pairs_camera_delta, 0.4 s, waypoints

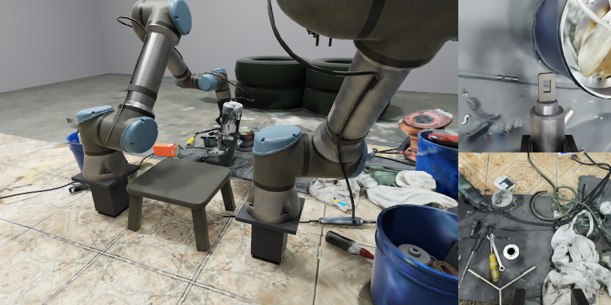R 311 -364 914, 19 60 78, 93 14 -33, 36. L 14 -107 1451, 22 94 27, 97 -19 -16, 24. Camera 620, 0 -92 -40

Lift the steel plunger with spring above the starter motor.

L: position x=+32 y=-16 z=-15 rotation rx=+2.4 ry=+27.0 rz=-2.8 grip=-24
